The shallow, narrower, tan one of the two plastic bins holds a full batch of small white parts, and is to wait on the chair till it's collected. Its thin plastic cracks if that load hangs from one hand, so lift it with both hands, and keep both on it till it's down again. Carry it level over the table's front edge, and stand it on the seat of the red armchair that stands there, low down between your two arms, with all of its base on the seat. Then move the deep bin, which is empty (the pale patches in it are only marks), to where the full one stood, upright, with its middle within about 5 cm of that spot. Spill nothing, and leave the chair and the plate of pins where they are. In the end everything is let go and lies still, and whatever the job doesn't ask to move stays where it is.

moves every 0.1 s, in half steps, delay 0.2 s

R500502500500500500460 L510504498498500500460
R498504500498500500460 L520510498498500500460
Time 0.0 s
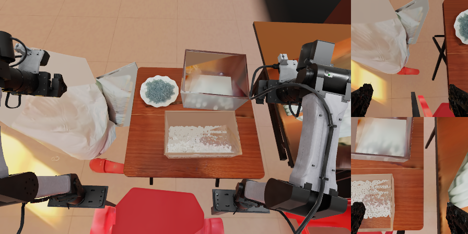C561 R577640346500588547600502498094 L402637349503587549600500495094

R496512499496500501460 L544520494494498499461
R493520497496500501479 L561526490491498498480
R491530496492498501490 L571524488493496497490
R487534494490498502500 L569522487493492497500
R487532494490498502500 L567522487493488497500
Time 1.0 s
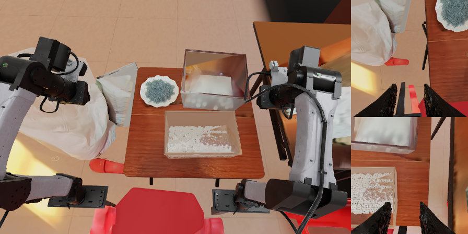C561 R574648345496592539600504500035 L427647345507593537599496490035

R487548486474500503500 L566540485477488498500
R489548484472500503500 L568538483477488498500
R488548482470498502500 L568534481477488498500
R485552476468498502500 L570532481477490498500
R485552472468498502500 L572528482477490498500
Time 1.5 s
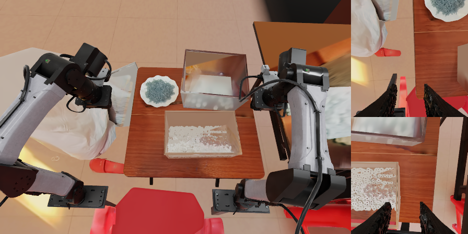C561 R571655346493596529600507501035 L443655344508597525600494493035

R486550470466498502500 L576522483477490496500
R488550468466498502500 L578520481478492494500
R487550466466498502500 L577522477476492492500
R485550464466498502500 L578526473474494493500
R483548465466498502500 L581526476474494493500
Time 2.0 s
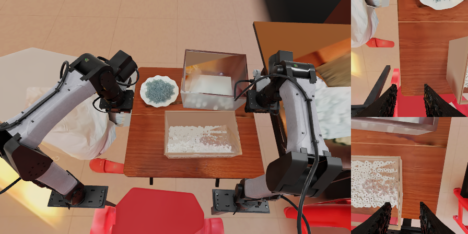C561 R569664346490598516600509502035 L458663343507599513600494497035

R483548465468498504500 L581528476477494494500
R485548464468498504500 L581530474477494494500
R485546464470498504500 L579532475478494494500
R484544468472498503500 L577532479480494494500
R486534470478498502500 L558520485486494492500
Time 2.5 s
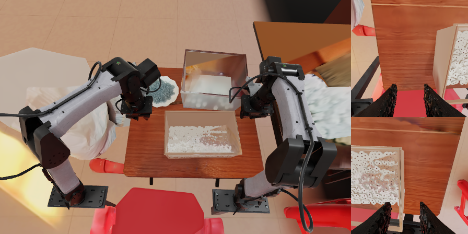C561 R567672344489599503599511502035 L473671340508600500600492499035

R489528474482500501500 L550516486488496492500
R490524478486500501500 L546514487491496494500
R488524480486500501500 L546516487491496496500
R488524482486500501500 L544518487491498496500
R493518483488500500500 L531508490493498495500
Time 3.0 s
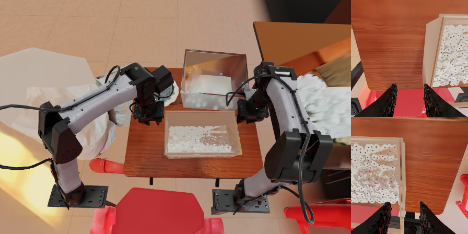C561 R565678341488599495599512502035 L482677338510599494600490501035

R492514481488500502500 L527504493495498495500
R494512481488500502500 L525502493495498497500
R494512481488500502500 L527506491493498497500
R492512479488500502500 L527508491493500497500
R492512479488500502500 L525508491
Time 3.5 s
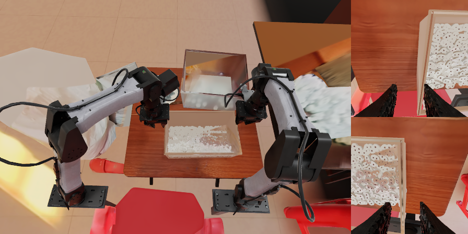C561 R565680342488599495599512502035 L486680337511599493599489502035

R492512479488500502500 L525506491
R492510481488500502500 L522504490
R492508481488500502500 L519502490
R492508479488498502500 L513498491
R492508479488498502500 L511498492
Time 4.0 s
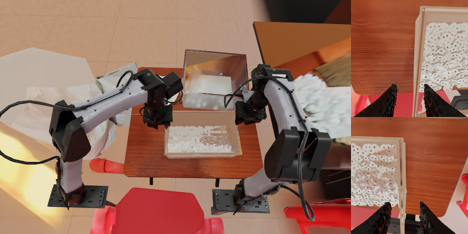C561 R565680341488599494599512502035 L489682337511599493599489502035

R492508479488498502500 L511498492
R492506481490500502500 L509498492
R495504483492500501500 L507498493
R497500484492500501500 L502498491
R497498486494500501500 L499498492
